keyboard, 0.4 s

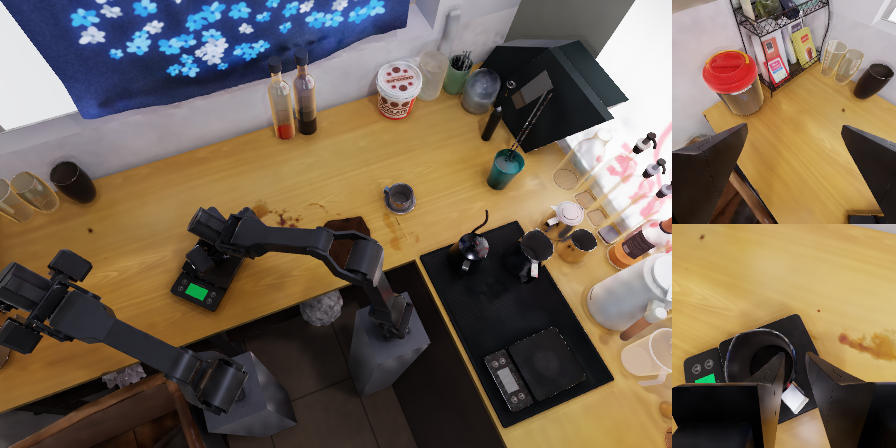R -292 1046 458, -45 80 40, 70 4 71, 19. L -573 852 255, -72 62 31, 40 1 91, 86. Camera 1143, 0 90 43, 100 0 0

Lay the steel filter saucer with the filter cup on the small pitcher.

R> d5 r11 s4
